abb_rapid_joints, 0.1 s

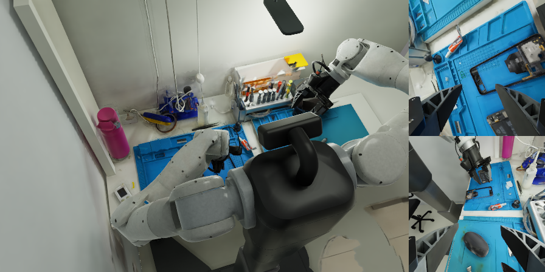R joints 24 -19 -45 -86 56 -2 78, 341 -262 215, -21 69 -70, 97 6 -23, 73. L joints 67 -51 -36 -122 48 38 -76, 324 36 80, 26 -26 -93, -87 35 -34, 58. Camera -252 271 1168, 52 -15 -84, -28 -96 0
T_ROB_R: MoveAbsJ [24.1,-19.0,-44.9,-85.9,55.8,-2.3,78.2], vmax, fine, tool0;
T_ROB_R: g_MoveTo 73.3;
T_ROB_L: MoveAbsJ [66.8,-51.2,-35.8,-121.6,48.1,37.6,-76.2], vmax, fine, tool0;
T_ROB_L: g_MoveTo 57.9;

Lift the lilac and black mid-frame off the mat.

T_ROB_R: g_MoveTo 73.9;
T_ROB_L: MoveAbsJ [55.8,-52.1,-25.0,-120.2,44.3,28.1,-77.1], vmax, fine, tool0;
T_ROB_L: g_MoveTo 58.4;
